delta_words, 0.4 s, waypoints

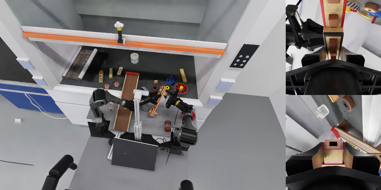R 183 967 699, -53 27 80, -40 76 -52, 31. L 121 955 683, 88 3 48, -46 34 82, 31. Camera 1108, 1 82 58, 100 -1 0

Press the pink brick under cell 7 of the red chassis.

R right 6 down 6 away 2 cw 3 tipright 1 close 15 L left 4 up 16 away 3 tipaway 1 ccw 1 tipright 2 close 16
